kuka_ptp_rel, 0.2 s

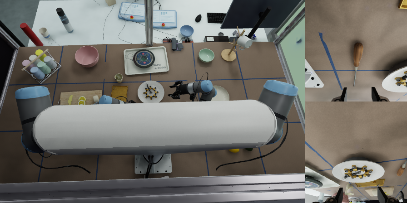R joints 35 -74 92 -15 112 191, 436 -145 142, 21 73 -65, -96 27 0, 69. L joints -22 -106 -100 -152 -111 182, 288 90 109, -1 -67 -75, 100 -1 0, 50. Camera -165 23 1438, 37 -2 -93, -4 -100 1

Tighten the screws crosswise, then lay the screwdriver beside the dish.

END
